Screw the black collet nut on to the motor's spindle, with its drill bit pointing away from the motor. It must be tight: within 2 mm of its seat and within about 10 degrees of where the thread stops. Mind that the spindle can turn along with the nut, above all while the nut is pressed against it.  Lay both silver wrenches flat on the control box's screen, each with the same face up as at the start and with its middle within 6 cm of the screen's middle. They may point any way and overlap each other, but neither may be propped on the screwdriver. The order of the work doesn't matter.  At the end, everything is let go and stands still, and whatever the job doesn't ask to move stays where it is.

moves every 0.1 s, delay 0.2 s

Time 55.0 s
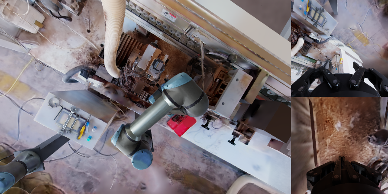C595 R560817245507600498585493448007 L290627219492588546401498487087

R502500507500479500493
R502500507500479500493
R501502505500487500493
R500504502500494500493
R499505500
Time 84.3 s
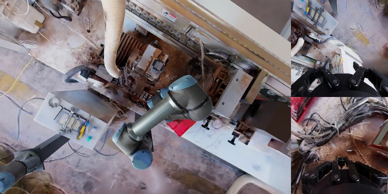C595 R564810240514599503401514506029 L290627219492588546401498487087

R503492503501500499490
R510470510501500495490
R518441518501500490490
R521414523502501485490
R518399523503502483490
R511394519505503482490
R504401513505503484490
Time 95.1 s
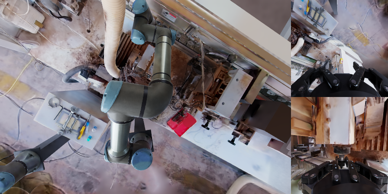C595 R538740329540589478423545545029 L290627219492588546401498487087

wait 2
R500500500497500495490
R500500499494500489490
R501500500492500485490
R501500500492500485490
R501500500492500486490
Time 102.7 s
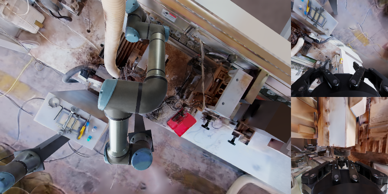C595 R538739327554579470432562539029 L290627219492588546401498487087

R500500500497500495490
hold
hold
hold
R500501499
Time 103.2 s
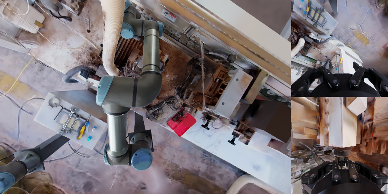C595 R538739327564568465441573534029 L290627219492588546401498487087

R499501498
R499501498
R499501498504500507490
R498501498508500514490
R498502499511500520490
R498501498510500519490
R498501498510500519490
R498501498510500519490
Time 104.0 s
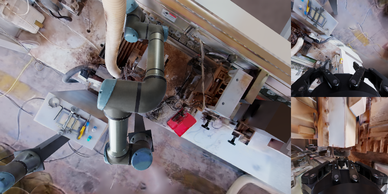C595 R537740327552581473430558541029 L290627219492588546401498487087

R498501498510500520490
R498501498510500519490
R498501498510500519490
R498501498510500519490
R498501498506500513490
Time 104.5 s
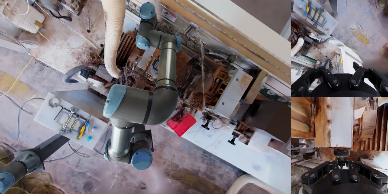C595 R537740328525596488417527549029 L290627219492588546401498487087

R499501497502500505490
R499501497
R499501497
R499501497
R499501497
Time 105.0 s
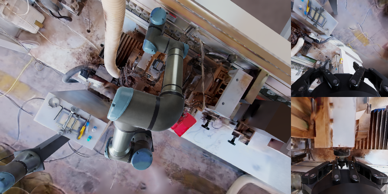C595 R537740328512599496414512550029 L290627219492588546401498487087

R499501497
R499501497
R499501497
R499501497
R499501497
R499501497
R499501497
R499501498
R500501499
R500500500
hold
R501500500496500493490
R501500500492500486490
R501500499489500481490
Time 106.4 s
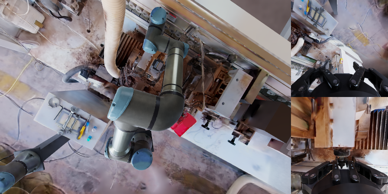C595 R537740328512599495414513550029 L290627219492588546401498487087

R501500499489500481490
R501500499489500482490
R501500499489500481490
R501500499489500481490
R501500499489500481490
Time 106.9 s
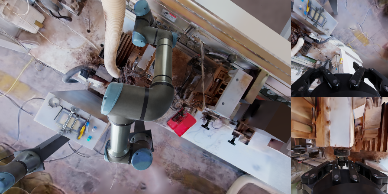C595 R537740328541588477424547544029 L290627219492588546401498487087

R501500499489500482490
R501500499490500481490
R500500500494499488490
R500501500497499495490
hold
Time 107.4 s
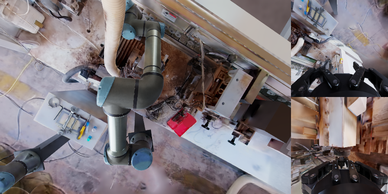C595 R538739327562570465439571535029 L290627219492588546401498487087

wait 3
R500501499
R499501498
R499501498
R499501498504500507490
R499502498508500514490
R498502498511500519490
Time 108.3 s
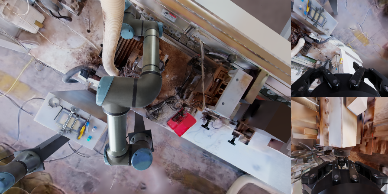C595 R538739327564569465440572534029 L290627219492588546401498487087

R498502498510500519490
R498502498510500519490
R498502498509500520490
R498501498510500519490
R498501498510500519490
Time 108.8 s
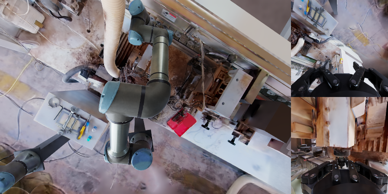C595 R537740328542588479423547544029 L290627219492588546401498487087

R498501498510500519490
R498501498510500520490
R498501498506500513490
R499501497502500505490
R499501497
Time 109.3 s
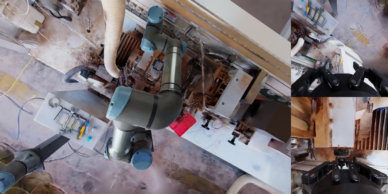C595 R537740328513599495414514550029 L290627219492588546401498487087

R499501497
R499501497
R499501497
R499501497
R499501497
R499501497
R499501497
R499501497
R499501497
R499501497
R499501498
R500501499
R500501500
hold
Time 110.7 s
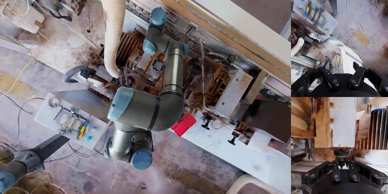C595 R537740328512599496414512550029 L290627219492588546401498487087

R500501499496500493490
R501500499492500486490
R501500499489500481490
R501500499489500481490
R501500499489500481490
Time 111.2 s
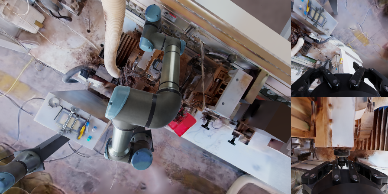C595 R537740328522597489416524548029 L290627219492588546401498487087

R501500499489500481490
R501500499489500481490
R501500499490500481490
R501500499490500481490
R501500499489500481490
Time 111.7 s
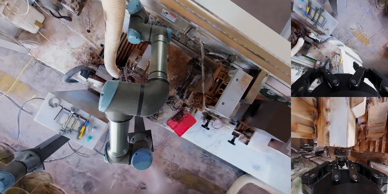C595 R537739327552581472430559540029 L290627219492588546401498487087

R500500499493500488490
R500501499497500495490
hold
hold
hold
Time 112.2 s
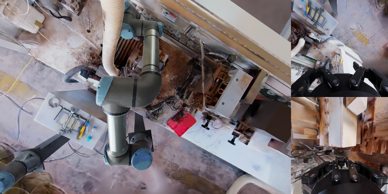C595 R538739327564568465441573534029 L290627219492588546401498487087

R500501500500500500515
R500501500500500500515
R500500500500500500515
R500501499499500501508
hold
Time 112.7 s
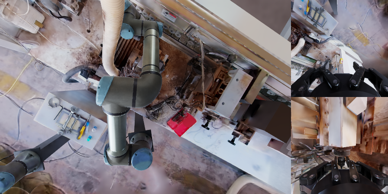C595 R538739328564568465441573534040 L290627219492588546401498487087

hold
hold
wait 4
R497496502503501505500
R493492503507501511500
R492486504509500516500
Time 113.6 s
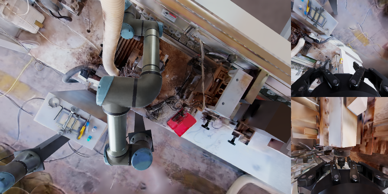C595 R538740327563569465440573534044 L290627219492588546401498487087

R492484504509500516500
R495484504509500516500
R495484503509501515500
R497482502509500516500
R498482502509500516500
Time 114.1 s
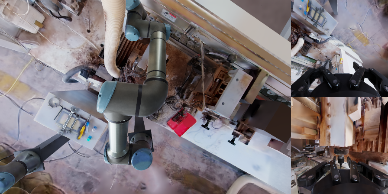C595 R534734329543587476425549543044 L290627219492588546401498487087

R500487501506500510500
R501488501506500509500
R501486500506500511500
R501487500506500510500
R500492500503500504500
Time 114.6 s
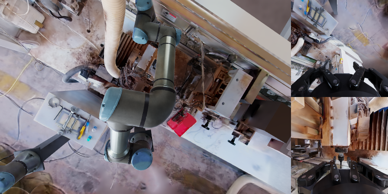C595 R534728329525596486417529548044 L290627219492588546401498487087

R500498500
R500497500
R499497501
R499497500
hold
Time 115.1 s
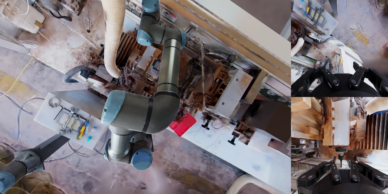C595 R534727329521597488416524549044 L290627219492588546401498487087

hold
hold
hold
hold
hold
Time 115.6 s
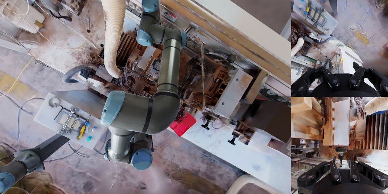C595 R534726329521597488416524549044 L290627219492588546401498487087

hold
hold
hold
hold
hold
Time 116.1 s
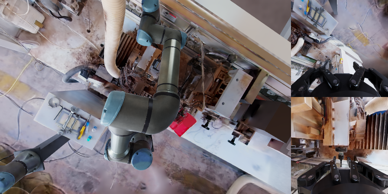C595 R534726329521597488416524549044 L290627219492588546401498487087

hold
hold
hold
hold
hold
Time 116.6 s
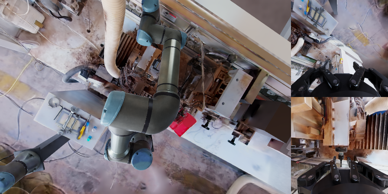C595 R534726329521597488416524549044 L290627219492588546401498487087

done
